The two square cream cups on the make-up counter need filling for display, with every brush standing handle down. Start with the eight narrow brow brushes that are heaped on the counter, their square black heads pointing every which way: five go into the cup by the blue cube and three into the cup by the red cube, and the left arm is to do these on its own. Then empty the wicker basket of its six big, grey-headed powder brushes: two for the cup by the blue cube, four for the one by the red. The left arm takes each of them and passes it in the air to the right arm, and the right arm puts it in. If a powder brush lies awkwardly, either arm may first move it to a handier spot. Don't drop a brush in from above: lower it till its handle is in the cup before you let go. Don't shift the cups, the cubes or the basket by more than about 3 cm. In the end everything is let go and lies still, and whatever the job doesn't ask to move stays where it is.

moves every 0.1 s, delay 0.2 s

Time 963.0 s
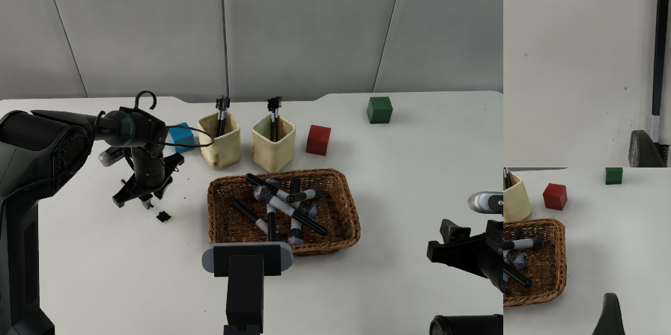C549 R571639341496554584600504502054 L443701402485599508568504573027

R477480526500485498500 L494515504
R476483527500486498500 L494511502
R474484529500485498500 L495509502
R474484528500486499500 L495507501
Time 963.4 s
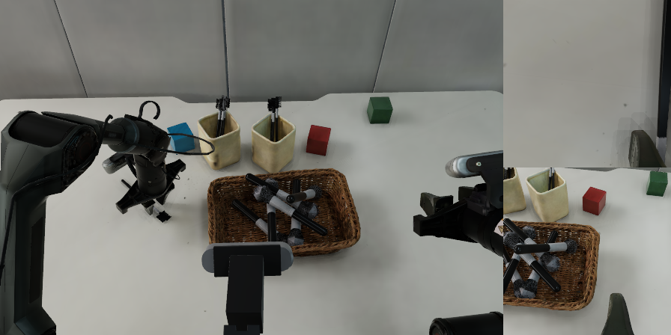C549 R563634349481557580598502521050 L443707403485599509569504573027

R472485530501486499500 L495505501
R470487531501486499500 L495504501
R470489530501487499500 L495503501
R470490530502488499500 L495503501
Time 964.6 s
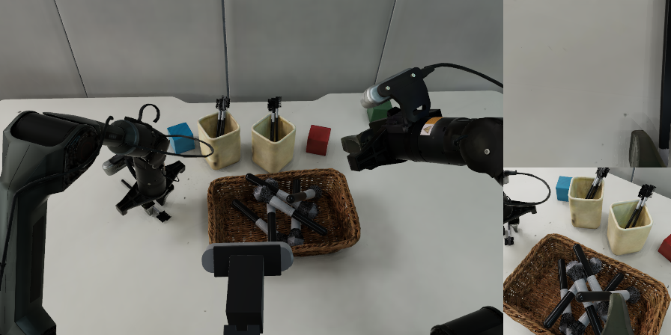C549 R537629374454561565582501557050 L442708403486598510569502573027

R499495502 L499502499500500500488
R499495502 L502503500
R499496502 L502502500
R499498502 L502502499
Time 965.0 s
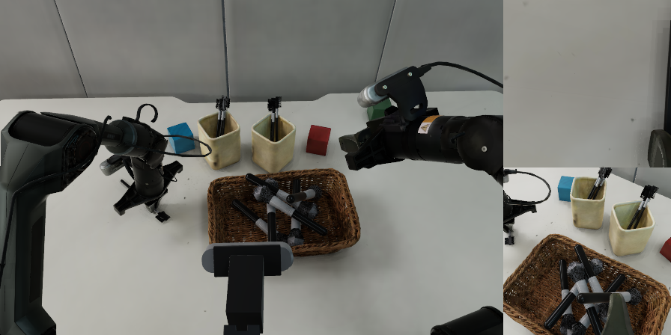C549 R537629374453561564581501558050 L441708403485598510568503573005

R500499501 L502498499
L502493499
L501485499
L501478499
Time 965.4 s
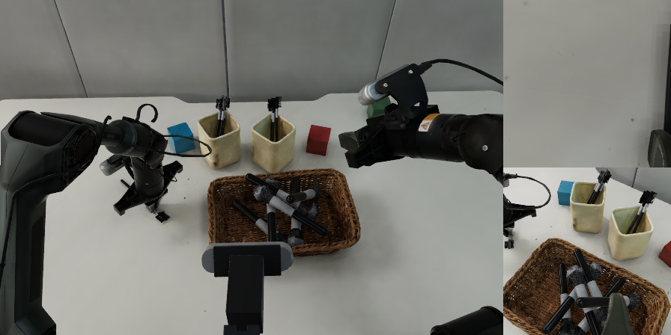C549 R536628375453560565581500558050 L441708403485598510568503573005

L502469499
L502466499
L503467500
L504471501
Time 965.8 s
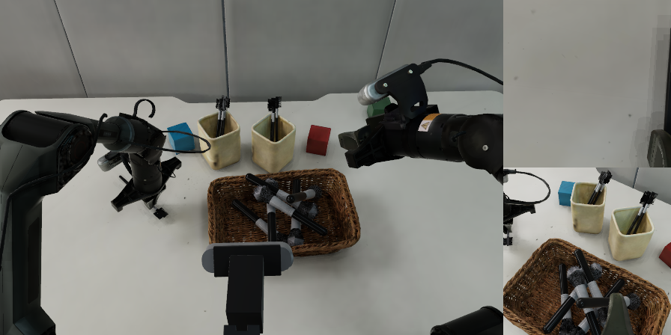C549 R536628375453559565581500559050 L440704403485598511569503573005

L504474501
L505477501
L505478501
L505479501
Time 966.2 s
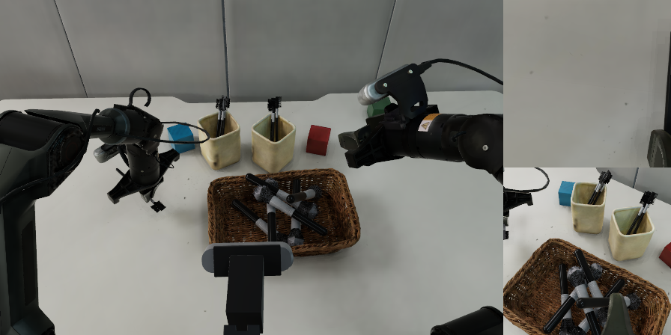C549 R536628375453559565581500559050 L440698403484598510568503573005

L505480501
L505480501
L505481501
L505483501
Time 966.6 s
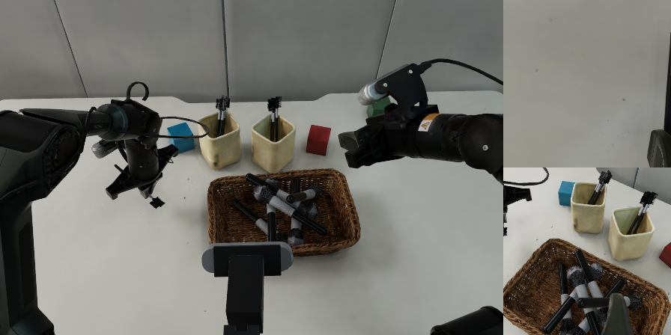C549 R536628375453559565581500559050 L440695403484598510568504573005

L505486501
L505488501
L505488501
L505489501
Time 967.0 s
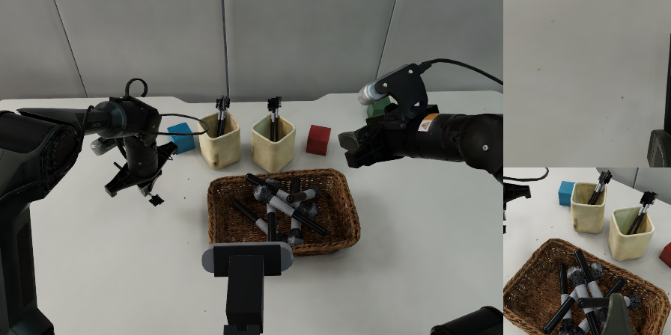C549 R536628375453559565581500559050 L440693403484598510568504573005

L505489501
L504491501
L503494500
L502497500
hold
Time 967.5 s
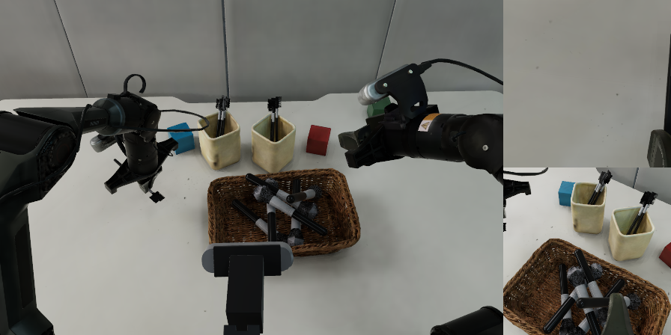C549 R536628375453559565581500559050 L440691404485598510568502573005

hold
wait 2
L504497502500498497497
L506494505499495494497
L510489510498491489497
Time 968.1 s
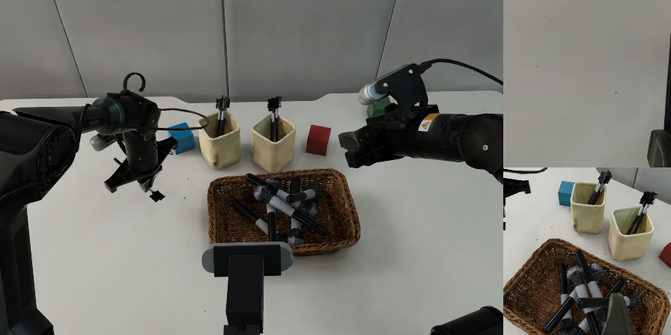C549 R536628375453559565581500558050 L441690404486598510568502573005

L511485513497488486497
L511484515496486483497
L512485515495485482497
L514486515494484481497
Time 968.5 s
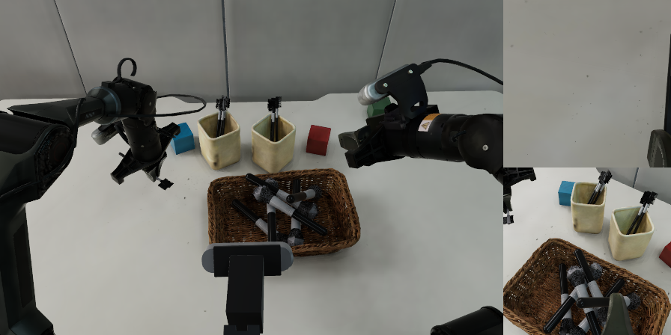C549 R536628375453559565581500559050 L445685407497599510561494579005

L515486516494484481497
L515485516494484481497
L514485516494484481497
L514485517494483481497
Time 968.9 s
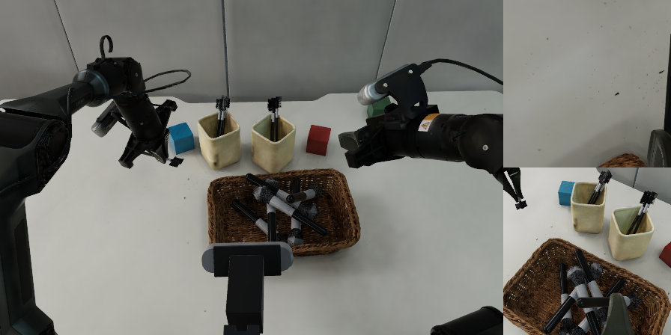C549 R536628375453560565581500559050 L450678413517598507545486588005

L514485517494482480497
L515485518494482480497
L515484518494482480497
L515484518494483480497
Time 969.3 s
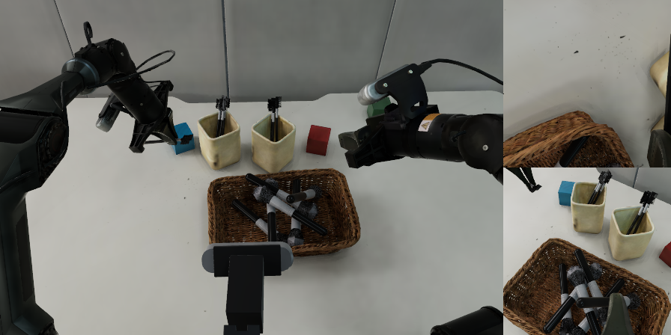C549 R536628375453560565581500559050 L456671419536593508526482595005

L515484519494483480497
L514484519493483480497
L514484520493482480497
L514483520493482480497
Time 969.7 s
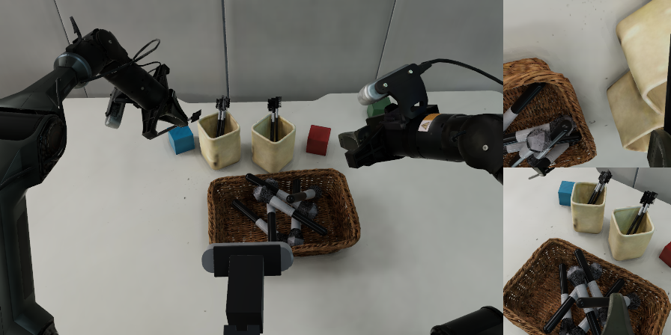C549 R536628375453560565581500559050 L462664425554584512506482598005

L514483521494482479497
L513483522494482479497
L512482524495481479497
L512482525495481480497
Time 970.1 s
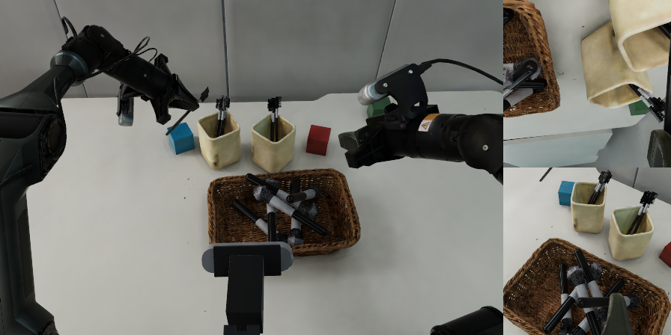C549 R536628375453560565581500559050 L468658429568571517486490599005

L512482526495481480497
L512484525494481480497
L512485525494481479497
L512490523493483480497
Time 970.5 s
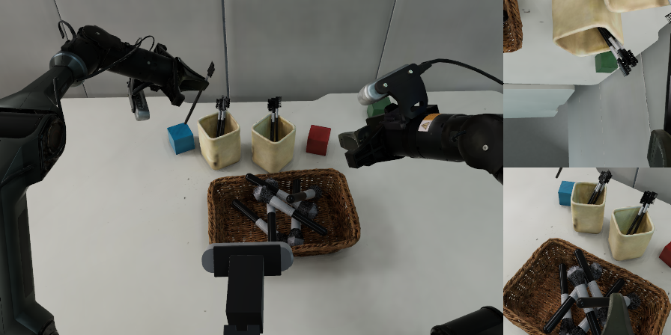C549 R536628375453560565581500559050 L473650436578556528467497594005

L513495520493484481497
L509511515494488486497
L505526512495491491497
L501540508496495496497
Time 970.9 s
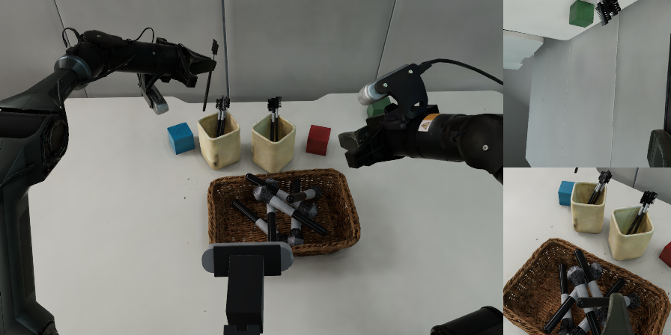C549 R536628375453560565581500559050 L477644442582540540453509588005

L499547506497496499497
L498551504498498500497
L498551503
L499538502
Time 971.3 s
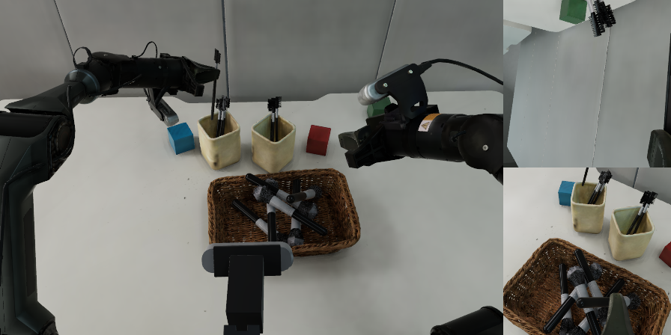C549 R536628375453560565581500559050 L478653444582537544449514585005

L498534502
L498532502498498500497
L498532502498498500497
L498530501497498500497
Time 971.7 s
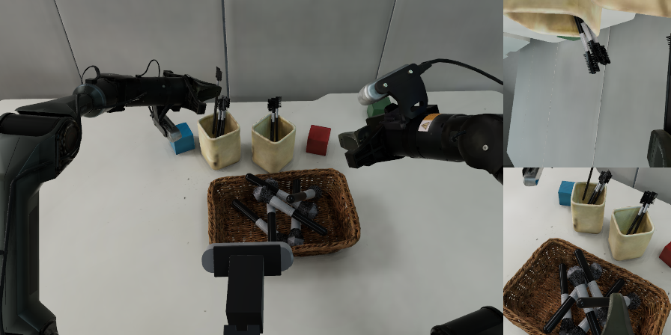C549 R536628375453560565581500559050 L478663444582537544449514585005

L498527501497498500497
L498523501497498500497
L498522501
L498521500
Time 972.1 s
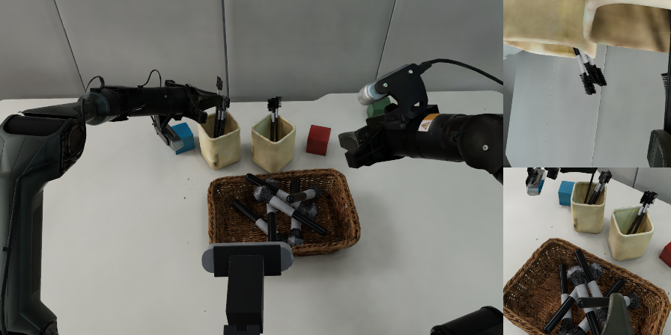C549 R536628375453560565581500559050 L478669444582537544449514585005

L498521500
L498521500
L498523499
L498520499
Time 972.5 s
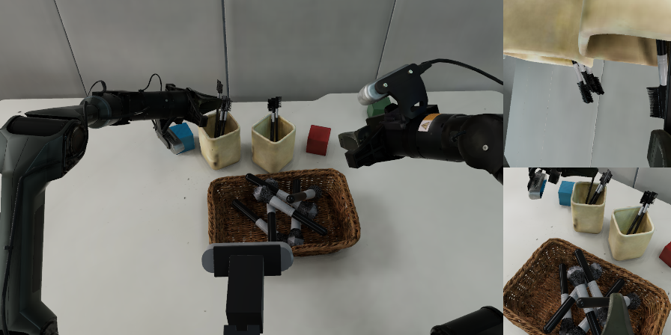C549 R536628375453560565581500559050 L478672445582536544448514584005

L498517499
L498513499
L498512499
L498512499
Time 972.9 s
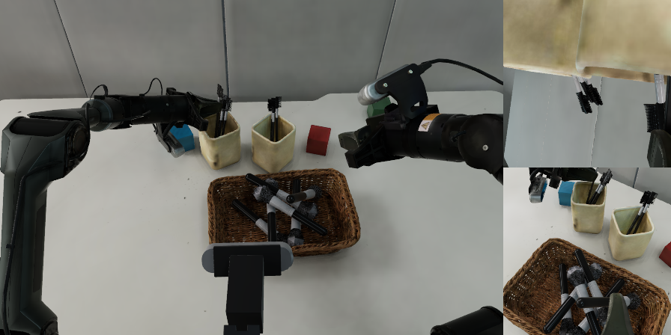C549 R536628375453560565581500559050 L478674445582536544448514584005

L498510499
L498507500
L499503500
hold
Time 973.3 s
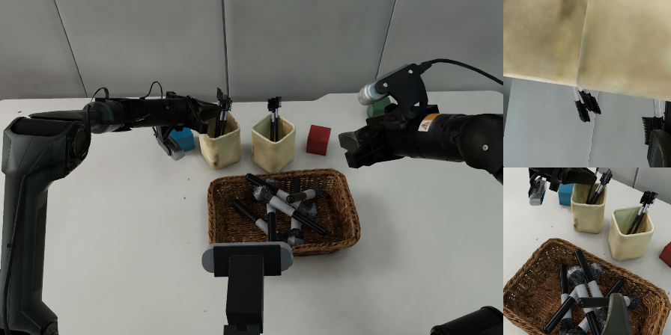C549 R536628375453560565581500559050 L478677444581538544447515584005

hold
hold
L499499500500500500529
L499499500500500500529
L499499500500500500520
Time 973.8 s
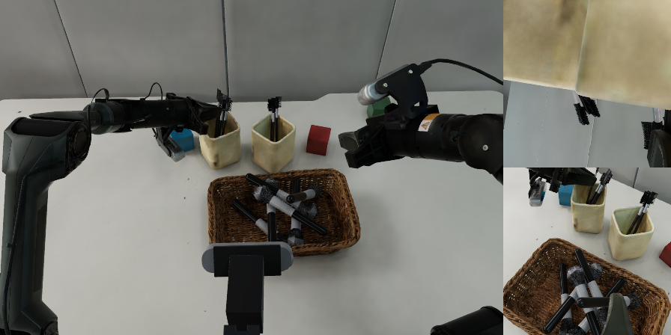C549 R536628375453560565581500559050 L478677444581538544447516583008

L499499500
L492491496
L486483492
L483473485503504502500
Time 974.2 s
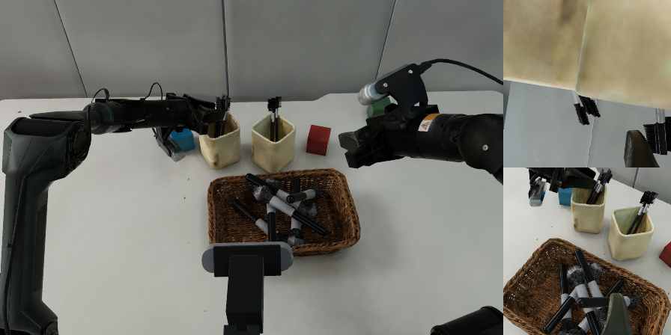C549 R536628375453560565581500559050 L478678444581538544447516583032

L480464480506507503500
L492472478509513505509
L504483477511517508509
L512493478513520510500
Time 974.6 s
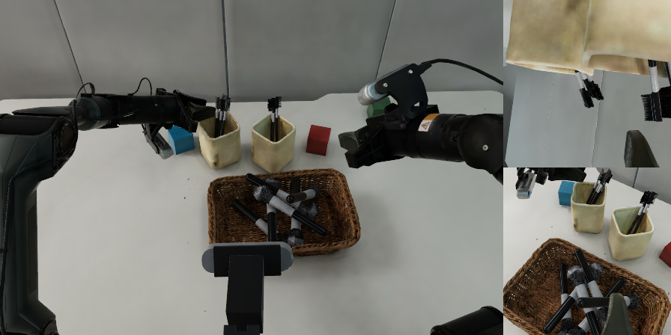C549 R536628375453560565581500559050 L472671440582539543449513585034

L517496478514521510500
L520493479516522510500
L521493479516522510500
L520494479516522510500
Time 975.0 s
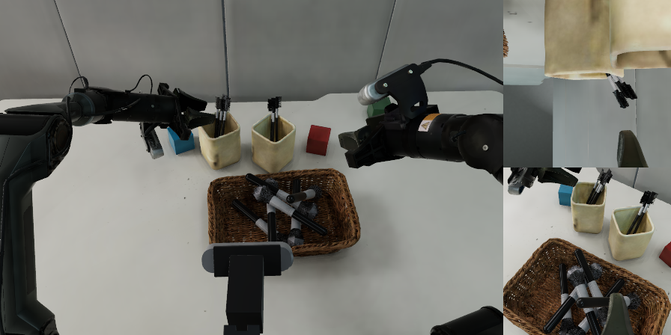C549 R536628375453560565581500559050 L474670435585543532465498594040

L520495479515522510500
L519495479515522510500
L519496479515522510500
L519497479515521510500
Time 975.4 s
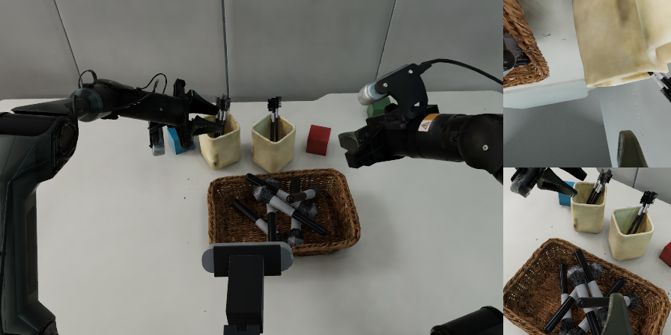C549 R536628375453560565581500559050 L480669429585548520488481597040

L519497479515521510500
L518497480515521510500
L518496480515522510500
L517496480515522510500
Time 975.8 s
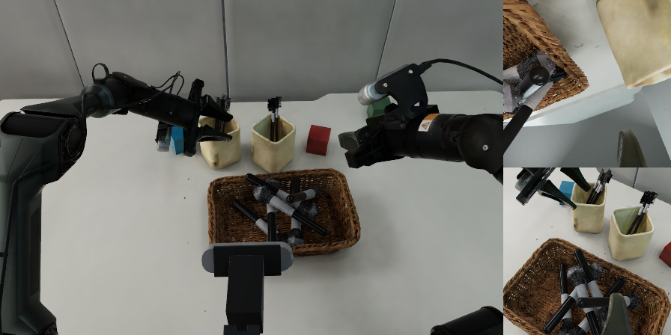C549 R536628375453560565581500559050 L486670423583555509511468594040

L517496480515522510500
L516497481515521511500
L516497481515521511500
L516497481515521510500
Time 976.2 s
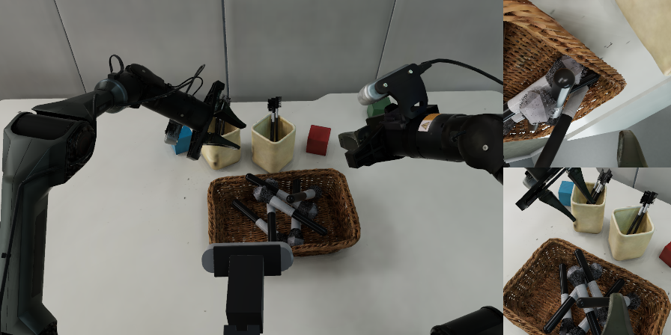C549 R536628375453560565581500559050 L491670418578563500535457583040

L516496481516521510500
L516495482516521510500
L516495482516521510500
L515494483516521510500
